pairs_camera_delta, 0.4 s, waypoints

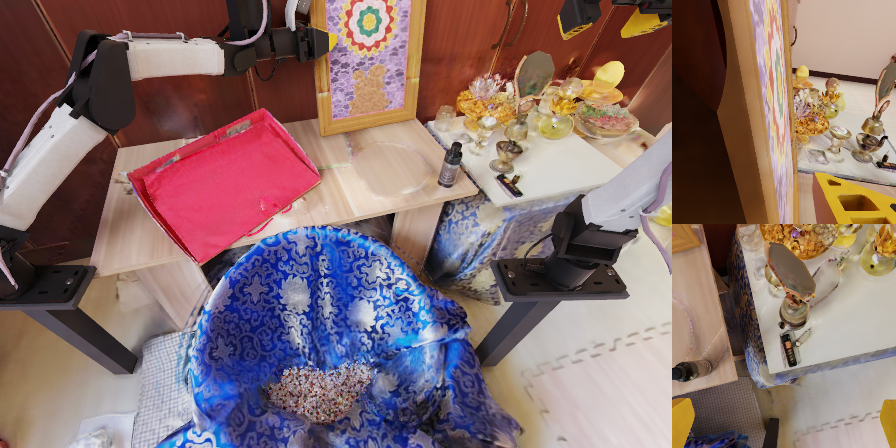R 428 -317 543, -2 21 98, 100 -4 3, 94. L -14 -421 751, 93 -26 26, 37 61 -70, 25. Camera 507, 1 -67 -74

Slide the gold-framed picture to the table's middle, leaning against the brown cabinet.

R: position x=+0 y=+0 z=+0 | L: position x=+0 y=+4 z=-1 rotation rx=+0.2 ry=+1.0 rz=+1.6 grip=-1
